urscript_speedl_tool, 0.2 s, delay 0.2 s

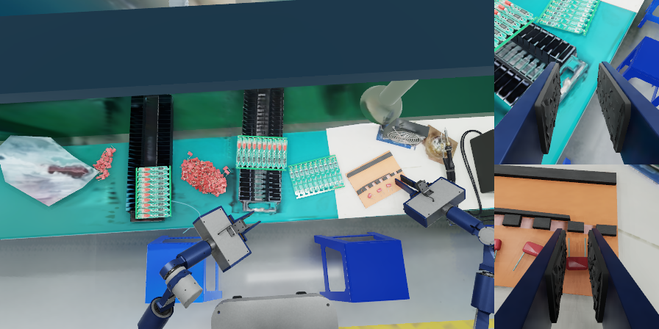R 507 1135 204, -41 69 60, 83 0 55, 15. L 14 1037 71, 63 65 42, 55 0 -83, 26. Camera 1162, 0 97 22, 100 0 0

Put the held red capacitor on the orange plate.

speedl(in_tool([0.000, 0.000, 0.000, 0.00, 0.00, 0.00]), a=5) # right
rq_move(175) # right
speedl(in_tool([0.000, 0.000, 0.000, 0.00, 0.00, 0.00]), a=5) # left
rq_move(178) # left
